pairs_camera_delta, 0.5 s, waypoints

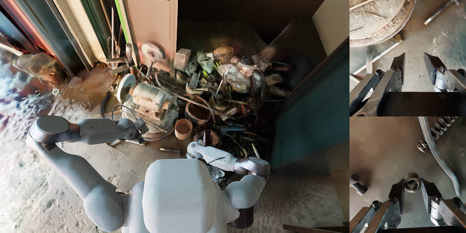R 117 309 1472, -1 40 92, 79 57 -23, 25. L -204 143 1278, 11 29 95, 67 69 -29, 29. Camera 1503, 2 -40 -92

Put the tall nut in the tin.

R: position x=-16 y=-106 z=-73 rotation rx=+7.9 ry=-2.0 rz=+1.2 grip=-25 | L: position x=+0 y=+0 z=+0 grip=+1
